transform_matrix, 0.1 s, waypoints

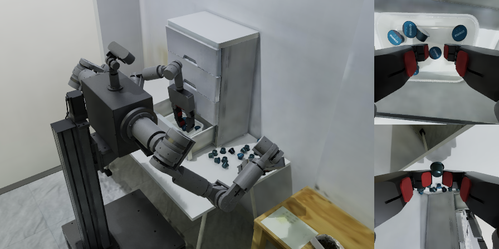R 553 -333 64, 34 57 -75, -85 52 1, 3. L 516 204 53, 15 2 -99, 7 -100 -1, 54. Camera -550 -1267 1316, 49 67 -56, 81 -59 0
right matrix: -0.393 -0.854 0.340 0.553 -0.637 0.520 0.569 -0.333 -0.663 0.008 -0.748 0.064; gripper: 0.003
left matrix: 0.985 0.073 0.154 0.516 0.070 -0.997 0.025 0.204 0.155 -0.013 -0.988 0.053; gripper: 0.054

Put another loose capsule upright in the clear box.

right matrix: -0.403 -0.848 0.343 0.551 -0.637 0.529 0.561 -0.335 -0.657 0.008 -0.754 0.066; gripper: 0.000
left matrix: 0.983 0.075 0.167 0.510 0.072 -0.997 0.027 0.204 0.169 -0.015 -0.986 0.093; gripper: 0.049
